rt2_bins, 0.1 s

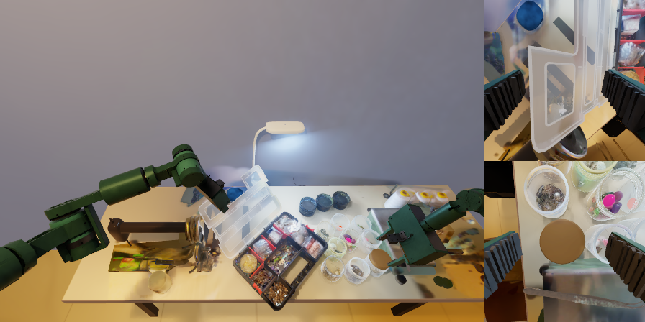R 397 -478 144, 0 26 -97, 100 0 0, 80. L 529 96 226, 19 -19 -96, -70 -71 0, 76. Base. Camera 58 -1 902, 71 1 -71, 1 -100 -1

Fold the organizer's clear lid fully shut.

0 128 128 128 128 128 128 0 126 126 131 127 125 127 34 128 128 128
